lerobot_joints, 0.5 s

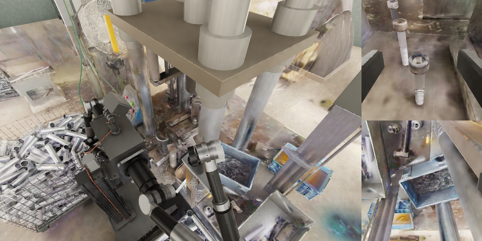R joints 59 22 16 -110 134 131 -118, 179 -488 547, 29 1 -96, -1 100 1, 82. L joints 103 79 162 111 -103 82 -80, 203 161 58, 93 13 -35, 14 -99 -1, 52. Camera -87 -676 1238, 42 54 -73, 79 -61 0
{"right_j1.pos": 59.3, "right_j2.pos": 22.4, "right_j3.pos": 15.5, "right_j4.pos": -110.0, "right_j5.pos": 134.2, "right_j6.pos": 131.1, "right_j7.pos": -118.0, "right_grip.pos": 100, "left_j1.pos": 103.1, "left_j2.pos": 79.1, "left_j3.pos": 162.3, "left_j4.pos": 110.8, "left_j5.pos": -102.6, "left_j6.pos": 82.3, "left_j7.pos": -79.6, "left_grip.pos": 63}

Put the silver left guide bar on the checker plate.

{"right_j1.pos": 59.3, "right_j2.pos": 22.4, "right_j3.pos": 15.5, "right_j4.pos": -110.0, "right_j5.pos": 134.2, "right_j6.pos": 131.1, "right_j7.pos": -118.0, "right_grip.pos": 100, "left_j1.pos": 81.7, "left_j2.pos": 73.8, "left_j3.pos": 163.1, "left_j4.pos": 113.0, "left_j5.pos": -83.2, "left_j6.pos": 79.3, "left_j7.pos": -85.1, "left_grip.pos": 64}
